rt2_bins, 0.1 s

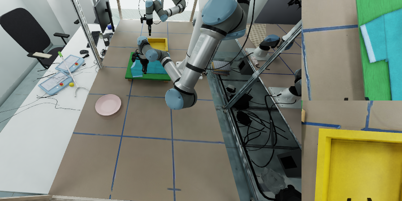R 450 -393 191, -3 5 -100, 10 -99 -6, 27. L 454 257 192, -3 -6 -100, -11 -99 7, 27. Camera 367 1124 995, 2 -57 -82, -100 -5 1

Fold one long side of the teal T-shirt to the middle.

0 128 127 128 127 128 128 175 128 128 128 128 127 128 175
